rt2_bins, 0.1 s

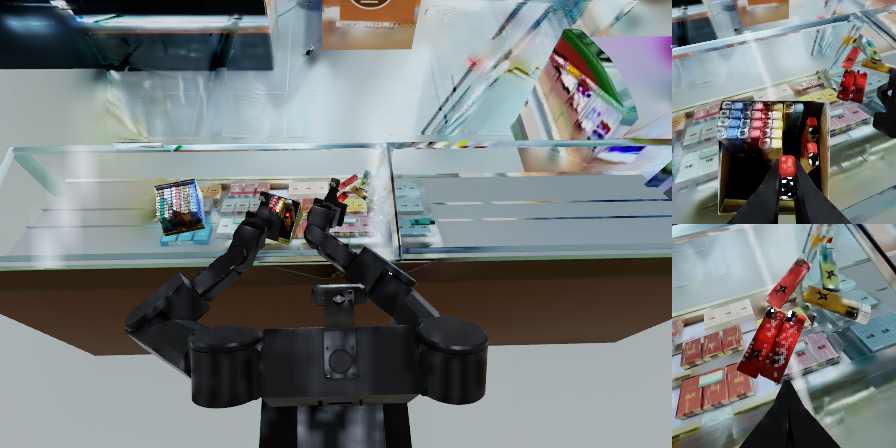R 559 -9 53, 67 -24 -70, -34 -94 0, 0. L 492 174 120, 77 -28 -57, -34 -94 0, 9. Camera -146 20 1181, 49 -2 -87, -3 -100 1

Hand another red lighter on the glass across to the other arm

0 130 128 127 128 128 128 255 128 128 128 128 128 128 255
